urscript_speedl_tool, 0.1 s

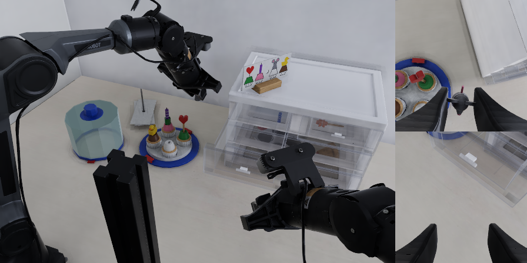R 124 449 367, -27 71 66, 93 0 37, 46. L 0 428 691, 30 86 41, 81 -1 -58, 22. Camera 657, 0 62 78, 100 0 0

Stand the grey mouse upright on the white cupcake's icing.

speedl(in_tool([0.000, 0.000, 0.000, 0.00, 0.00, 0.00]), a=5) # right
rq_move(136) # right
speedl(in_tool([-0.165, -0.110, 0.146, 0.00, -0.01, -0.03]), a=5) # left
rq_move(223) # left
